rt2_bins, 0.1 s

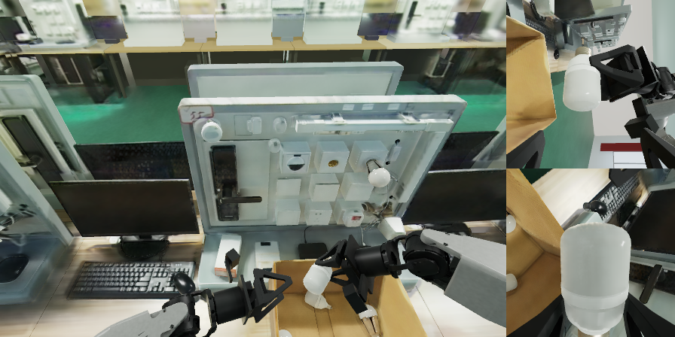R 456 -105 428, 22 69 -69, 43 57 70, 44. L 402 1 445, 31 -94 -10, -10 -14 99, 78. Base. Camera 156 59 980, 77 1 -64, 1 -100 0

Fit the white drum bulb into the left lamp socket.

0 128 129 129 129 128 128 175 130 128 130 127 127 129 34 128 128 128
